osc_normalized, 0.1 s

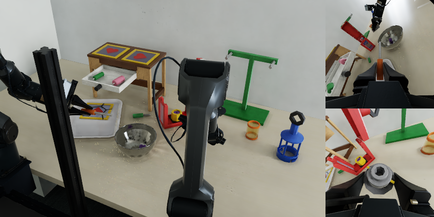R 388 -182 65, 75 31 -58, 9 -92 -38, 72. L 242 172 120, 50 -71 -49, -79 -13 -60, 16. Camera -442 -448 706, 75 37 -54, 44 -90 0

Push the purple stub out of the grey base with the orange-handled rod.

[0.014, -0.064, -0.022, -0.082, -0.035, 0.062, 0.37, 0.000, 0.000, 0.000, 0.000, 0.000, 0.000, 1.00]
